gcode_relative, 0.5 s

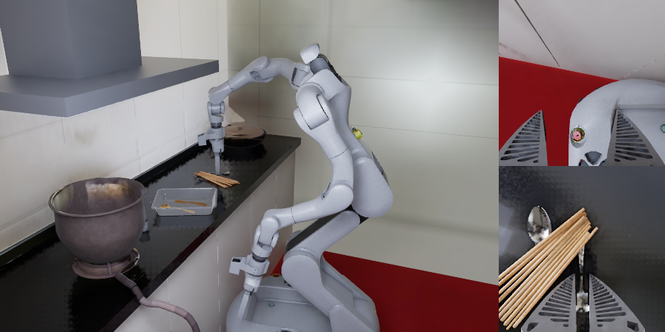R 489 -445 19, -1 -1 -100, 29 -96 1, 21. L 230 233 -285, 26 1 -97, 0 -100 -1, 119. Base. Camera -45 1648 832, 16 -93 -34, -99 -17 0

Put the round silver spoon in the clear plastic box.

T1 G91 G1 X2.5 Y1.6 Z-0.6 A0.3 B-0.1 C-0.1 S0.0
